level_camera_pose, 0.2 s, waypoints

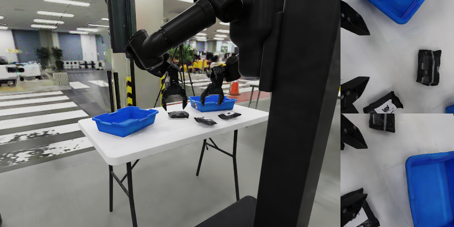R 264 325 1319, -6 93 35, 99 0 16, 97. L 26 299 1122, 5 96 26, 99 -8 9, 90. Camera 403, 0 27 96, 100 0 0
R566581580494593535599500516097 L506575531505596526599492509090

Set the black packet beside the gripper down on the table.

R556581582483593533589500546103 L490573526510597523599491495090
